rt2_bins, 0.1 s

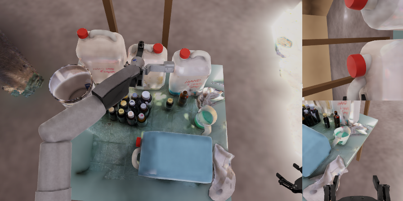R 262 -532 292, 71 40 -58, 50 -86 2, 70. L 769 61 315, 90 -2 -43, -43 2 -90, 31. Camera 146 -30 1109, 41 3 -91, 8 -100 0

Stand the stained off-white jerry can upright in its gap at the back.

0 128 128 128 128 128 128 0 127 128 129 128 128 128 120
